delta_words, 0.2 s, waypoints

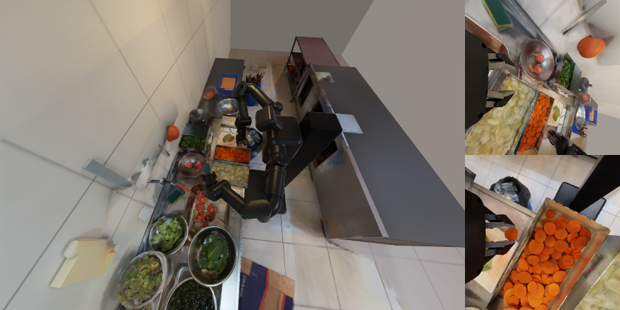R 89 1109 842, -4 100 2, -92 -3 -38, 30. L -165 954 428, -23 71 67, 94 0 33, 49. Camera 1185, 1 85 53, 100 -1 0

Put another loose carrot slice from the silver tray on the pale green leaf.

R left 40 up 5 away 58 tipnear 1 cw 14 tipright 1 close 7 L right 0 open 1
